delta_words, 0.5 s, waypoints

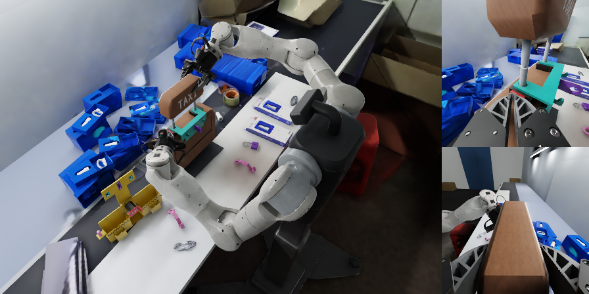R -129 837 991, -56 40 -72, -80 -4 60, 60. L -209 982 883, 2 35 94, 100 0 -2, 0. Camera 1227, 0 77 64, 100 0 0

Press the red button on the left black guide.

R down 33 away 1 cw 1 tipright 2 close 41 L right 0 tipaway 0
